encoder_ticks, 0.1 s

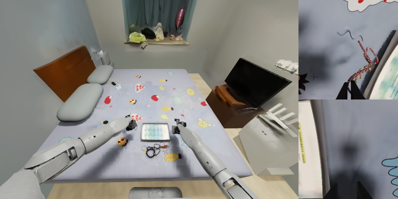R joints -11 -20 25 78 -67 -53 -42, 576 -196 100, 29 3 -96, -10 -99 -7, 21. L joints 42 42 -74 -79 124 17 -53, 599 223 137, 26 0 -96, 41 -90 11, 4. Torso joints -304. Base. Camera 155 62 960, 71 0 -70, 0 -100 0
1927,1821,2337,2935,1290,1445,1573,21,2521,2526,1207,1154,3458,2239,1446,4,-304,0,0,2048

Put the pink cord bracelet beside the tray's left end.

1856,1775,2460,2925,1129,1495,1526,21,2550,2497,1199,1225,3448,2304,1467,0,-302,0,0,2048
